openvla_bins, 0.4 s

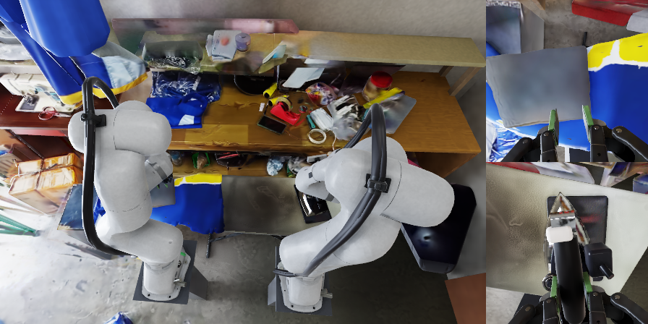R 329 135 1164, -3 45 89, 96 -22 14, 32. L -390 112 1253, 0 52 85, 98 -15 9, 35. Camera 1113, 0 -52 -86

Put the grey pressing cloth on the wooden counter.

149 147 142 129 130 132 0 147 141 158 128 128 128 101
